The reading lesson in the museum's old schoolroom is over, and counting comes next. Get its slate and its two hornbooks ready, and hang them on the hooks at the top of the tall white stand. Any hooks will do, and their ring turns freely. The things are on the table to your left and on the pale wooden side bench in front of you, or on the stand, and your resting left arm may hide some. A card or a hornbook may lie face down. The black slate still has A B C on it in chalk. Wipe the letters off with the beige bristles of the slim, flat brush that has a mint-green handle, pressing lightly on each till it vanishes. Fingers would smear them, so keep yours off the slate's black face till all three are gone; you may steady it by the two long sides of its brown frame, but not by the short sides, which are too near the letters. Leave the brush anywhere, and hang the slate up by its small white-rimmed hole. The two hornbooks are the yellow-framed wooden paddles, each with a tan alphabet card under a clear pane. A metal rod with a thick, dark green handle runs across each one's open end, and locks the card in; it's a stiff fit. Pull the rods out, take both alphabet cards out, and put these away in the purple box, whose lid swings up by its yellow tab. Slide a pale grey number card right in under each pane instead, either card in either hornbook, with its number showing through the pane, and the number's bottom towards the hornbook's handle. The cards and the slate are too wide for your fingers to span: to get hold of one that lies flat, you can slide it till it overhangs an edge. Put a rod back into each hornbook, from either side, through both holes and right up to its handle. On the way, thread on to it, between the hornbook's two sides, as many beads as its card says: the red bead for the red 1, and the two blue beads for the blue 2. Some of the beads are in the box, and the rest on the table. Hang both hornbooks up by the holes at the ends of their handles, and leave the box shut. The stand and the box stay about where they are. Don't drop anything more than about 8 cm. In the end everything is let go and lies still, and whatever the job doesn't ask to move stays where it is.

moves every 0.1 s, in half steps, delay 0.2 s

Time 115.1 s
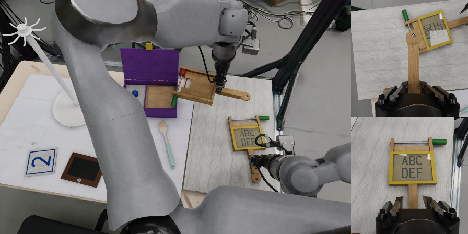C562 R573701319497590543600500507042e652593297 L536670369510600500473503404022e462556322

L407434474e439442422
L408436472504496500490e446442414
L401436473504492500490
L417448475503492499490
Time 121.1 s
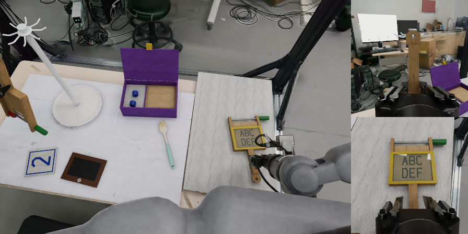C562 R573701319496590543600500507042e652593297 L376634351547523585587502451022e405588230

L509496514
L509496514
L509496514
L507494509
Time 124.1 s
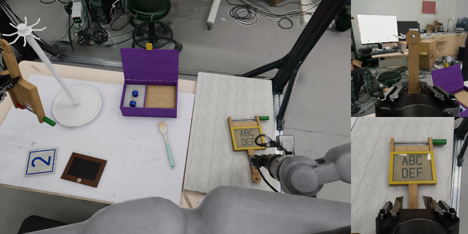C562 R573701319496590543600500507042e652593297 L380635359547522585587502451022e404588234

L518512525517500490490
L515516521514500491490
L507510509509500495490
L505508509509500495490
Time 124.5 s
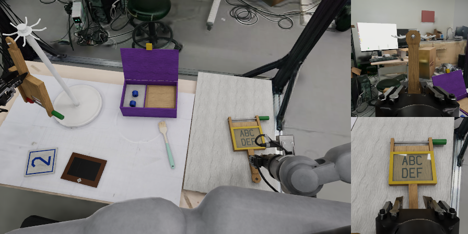C562 R573701319496590543600500507042e652593297 L383636364548513587587502451022e403590237

L503504510511500494490
L508510512509502495490
L506508511509500495490
L504506510509500495490
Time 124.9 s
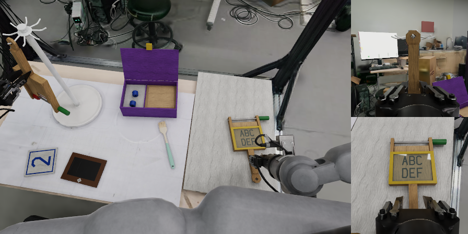C562 R573701319496590543600500507042e652593297 L385637366549504587587502451022e403592241

L507508509509500495490
L505506509505500498490
L503506503
hold
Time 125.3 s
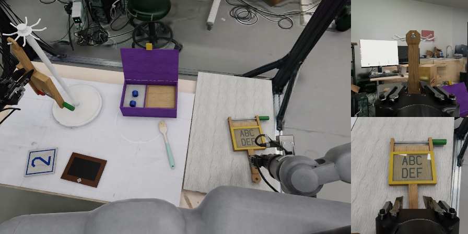C562 R573701319496590543600500507042e652593297 L386638368548496587588501452022e402593246

hold
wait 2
L499500502500500500514
L500500500500500500514
L500500500500500500512
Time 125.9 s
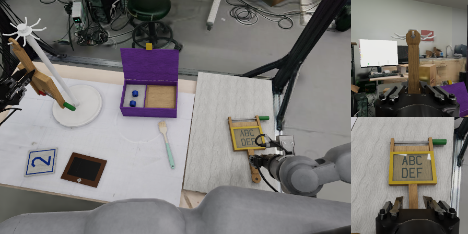C562 R573701319496590543600500507042e652593297 L386638368548496587587502452023e402593246

hold
hold
hold
hold
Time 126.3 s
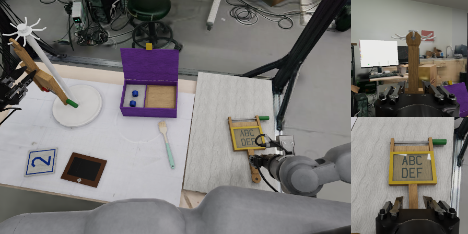C562 R573701319496590543600500507042e652593297 L386638368548496587588502452035e402593246

L486494475
L472488452
L461488435498498510466
L468492434496500520466
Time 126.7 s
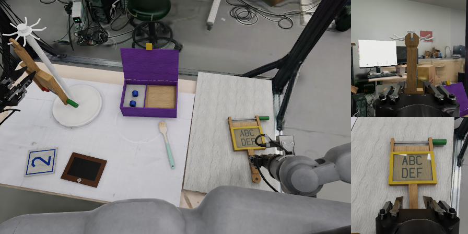C562 R573701319496590543600500507042e652593297 L385637365549496587587501451035e403593244

L487498445493500527478
L503504460493500534500
L517506468492502536500e514480439
L519508473492504536500e517482442
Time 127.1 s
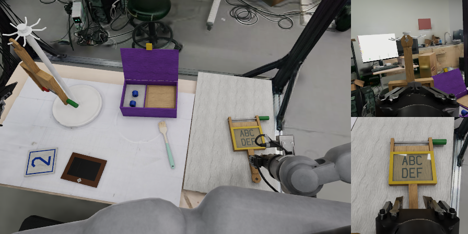C562 R573701319496590543600500507042e652593297 L380637353548508587586514451000e404590234

L522508477493504534500
L523516479492506536500
L522528477490510535500
L522534478491512533500e510494474
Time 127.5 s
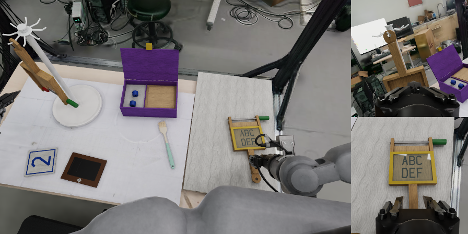C562 R573701319496590543600500507042e652593297 L383640347545527585578534448000e407586224

L520542478489514532500e507504477
L518538481490514530500
L519542484490516530500
L521550480489518532500
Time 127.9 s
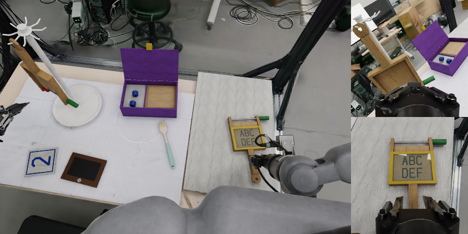C562 R573701319496590543600500507042e652593297 L386648343543545578563547438000e409583219

L519554480487520532500e500508494
L519556480486520529500e500514496
L519554486489520528500
L519560484487522527500
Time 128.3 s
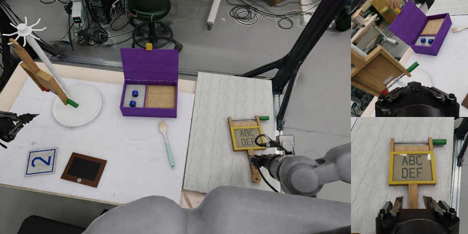C562 R573701319496590543600500507042e652593297 L389659338540562567541554426000e409582219

L521562485487522527500
L519562484487522527500
L520564482485522526500
L520566482485522526500
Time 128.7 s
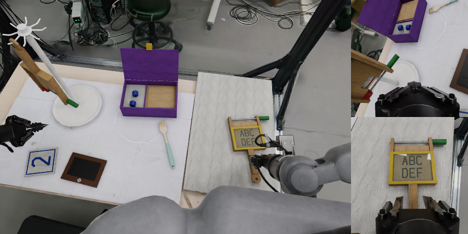C562 R573701319496590543600500507042e652593297 L392672335535576555518553417000e408582220

L520566482485524526500
L521568480485524526500
L520562482488520525500
L520552482488516519500
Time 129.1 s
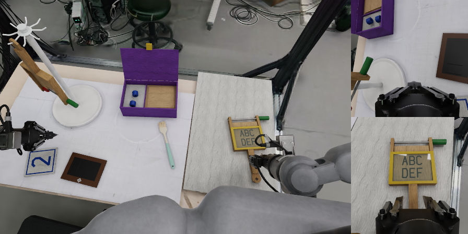C562 R573701319496590543600500507042e652593297 L394685332526587542493545411000e407582224

L517542485490514515500
L510526491494508509500
L510522491495506507500
L504524489494508510500
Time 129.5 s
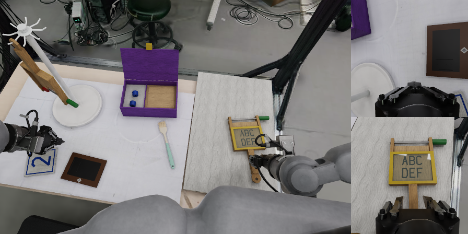C562 R573701319496590543600500507042e652593297 L397694330518593533478537410000e406582227

L510524491494508509500
L507520492496506505500e499490514
L506518491496504505500e499488514
L502514494497504507500
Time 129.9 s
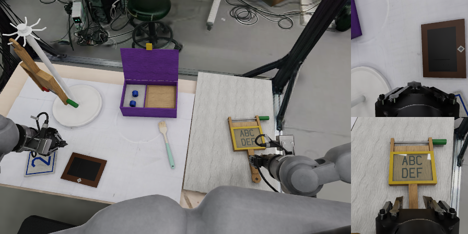C562 R573701319496590543600500507042e652593297 L398698328514594530472533410000e406582229

L506512496498506506500
L506512496496506505500
L504512495497504503500
L503508497
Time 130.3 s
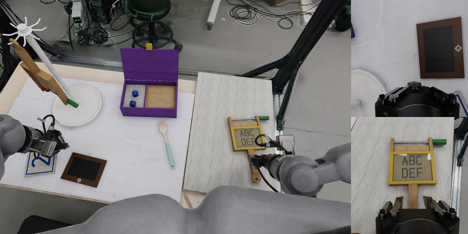C562 R573701319496590543600500507042e652593297 L399701327511596527468529410000e406581231

L500504496
L500504496
L500504496
L500504496
L500504496
hold
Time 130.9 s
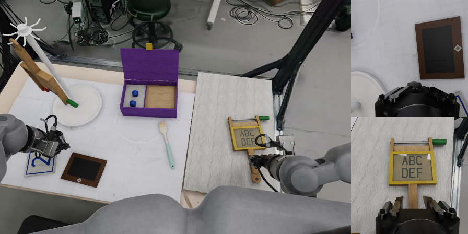C562 R573701319496590543600500507042e652593297 L399701327510596527466529410000e405581232

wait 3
L522520500
L544542498
L561552494
L541534495
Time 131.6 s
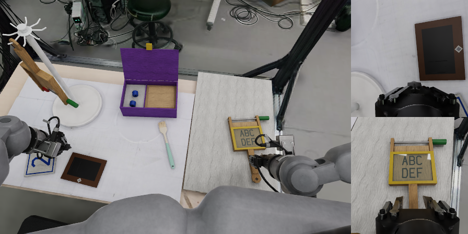C562 R573701319496590543600500507042e652593297 L401704327509596527467529410000e405581233

L524528494
L514534497
L511528494
L503514493
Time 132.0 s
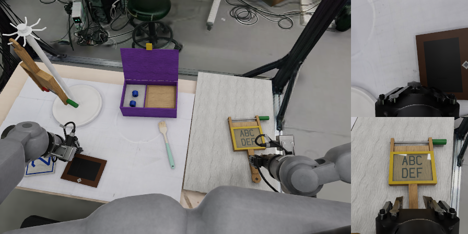C562 R573701319496590543600500507042e652593297 L408712327510596527466529410000e404583236

L494504478
L491502462
L490500449e508470480
L494500446e509466482
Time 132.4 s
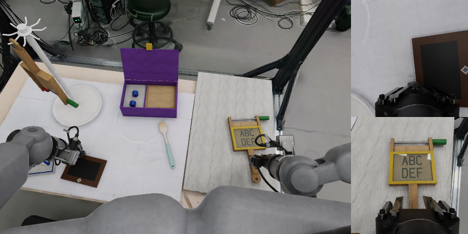C562 R573701319496590543600500507042e652593297 L409715324510596527466529410000e404582237

L491500442
L493500443
L494502446
L495502448
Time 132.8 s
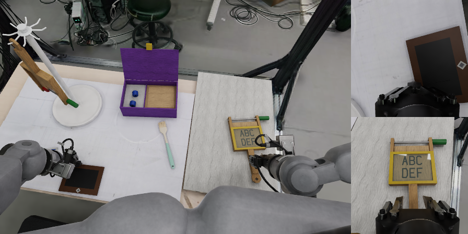C562 R573701319496590543600500507042e652593297 L407715314510596527466529411000e406577232

L496500457
L496500466
L500494478e506480496
L501488487e508480497
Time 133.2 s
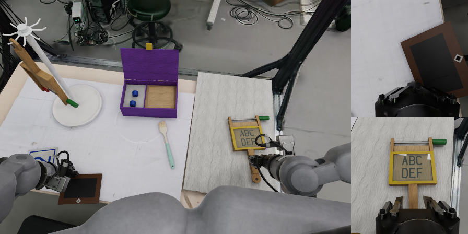C562 R573701319496590543600500507042e652593297 L406715305510596527466529410000e408573228

L500480496502500501533
L498474499504500500533
L493478475514498497525
L484484453524496494508
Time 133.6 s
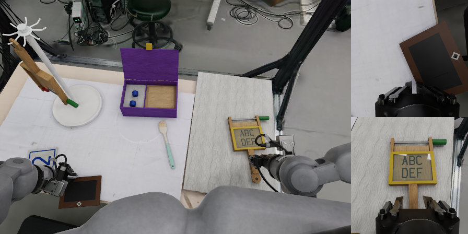C562 R573701319496590543600500507042e652593297 L406712303510596527466529410017e410570225

L480492427523494490500
L476494426526494489500e522480466
L476496443520494493500e514488482
L476498436517494494500
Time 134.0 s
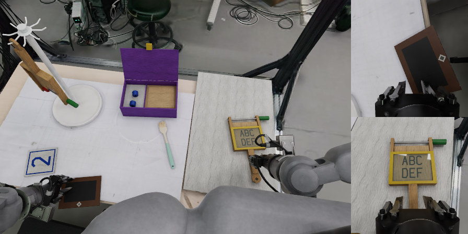C562 R573701319496590543600500507042e652593297 L404708294515588544469547417033e414566217

L479494444524496494500
L475498438519494495500
L486500466510496496500e501508492
L488500476508496497500e499506497
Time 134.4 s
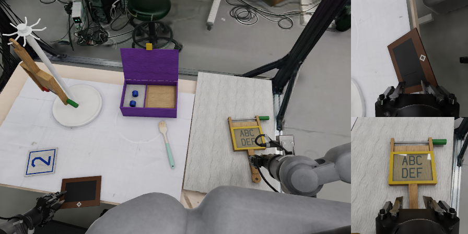C562 R573701319496590543600500507042e652593297 L400707283518579558474561425033e417566212

L490496477510498497500
L486500471510496497500
L487498478510496497500
L491500484507498499500
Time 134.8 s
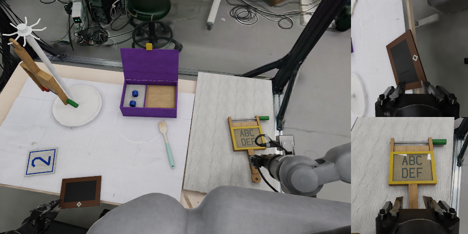C562 R573701319496590543600500507042e652593297 L398706277519574564477567430033e417568210

L493498486504498500500
L494498489505498498500
L492498488505498498500
L492500488504498500500
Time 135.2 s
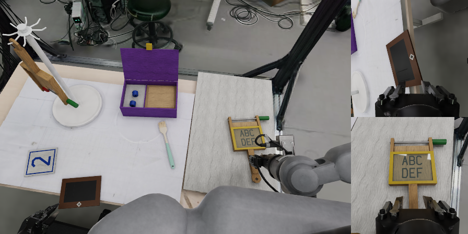C562 R573701319496590543600500507042e652593297 L397706274520570568479571433033e417570207

L494498489504500500500
L496500494
L494500498
hold
